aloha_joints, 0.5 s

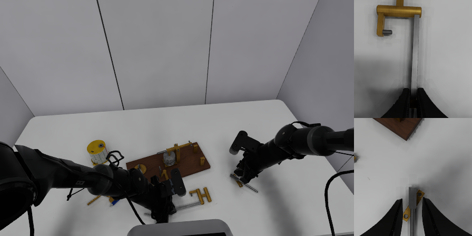R joints 1 98 -42 37 28 -80, 310 -229 67, 26 31 -91, 77 -64 0, 19. L joints -48 112 -50 -51 15 80, 223 -6 15, 8 -43 -90, -98 -19 0, 7. Camera -36 -13 635, 73 -4 -69, -7 -100 -1
[-0.837, 1.962, -0.871, -0.896, 0.264, 1.400, 0.07, 0.012, 1.712, -0.732, 0.650, 0.494, -1.401, 0.19]

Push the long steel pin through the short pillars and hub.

[-0.830, 1.968, -0.872, -0.913, 0.272, 1.417, 0.00, 0.008, 1.717, -0.721, 0.699, 0.476, -1.441, 0.19]
